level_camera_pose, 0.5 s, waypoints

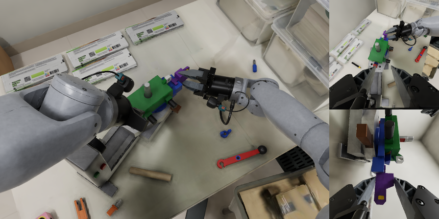R 52 709 474, -95 0 30, 0 -100 0, 40. L -76 589 298, 27 85 45, 85 1 -52, 38. Camera 809, 0 89 46, 100 0 0
R513677369405500530500400500040 L481647324527585545585501448038

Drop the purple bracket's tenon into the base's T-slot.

R513678369405500530500400500000 L481647325527585545585501448039
